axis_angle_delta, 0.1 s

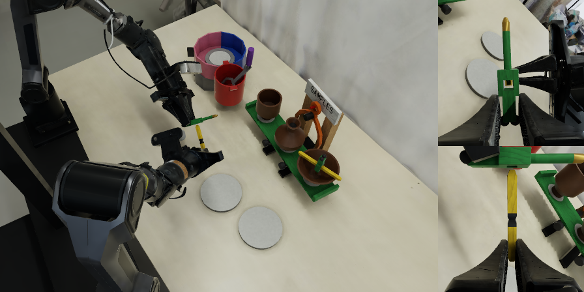R 277 -75 117, 71 40 -57, 69 -52 50, 7. L 286 12 153, 3 -90 -43, -70 -33 64, 18. Camera 48 -518 870, 30 48 -82, 85 -52 1

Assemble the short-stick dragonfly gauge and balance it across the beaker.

right position: 0.1 0.1 0.2; rotation: 0.92 -0.39 0.01 0.4; gripper: 0.0
left position: 0.0 0.0 0.0; gripper: 0.0
